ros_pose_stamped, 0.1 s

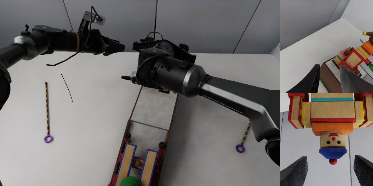R 420 -70 259, 83 -24 -51, 29 96 2, 64. L 484 83 209, 38 -82 -43, -72 -55 42, 26. Camera -35 5 665, 58 1 -81, 1 -100 0
right_pose: {position: {x: 0.4201, y: -0.0698, z: 0.2587}, orientation: {x: 0.133, y: 0.858, z: -0.065, w: 0.492}}
right_gripper: {position: 0.0637}
left_pose: {position: {x: 0.4836, y: 0.0832, z: 0.2094}, orientation: {x: 0.800, y: -0.271, z: 0.370, w: 0.386}}
left_gripper: {position: 0.0263}

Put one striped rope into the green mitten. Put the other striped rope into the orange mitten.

right_pose: {position: {x: 0.3947, y: -0.0958, z: 0.2639}, orientation: {x: 0.232, y: 0.854, z: -0.029, w: 0.465}}
right_gripper: {position: 0.0598}
left_pose: {position: {x: 0.4656, y: 0.1158, z: 0.1742}, orientation: {x: 0.862, y: -0.224, z: 0.295, w: 0.346}}
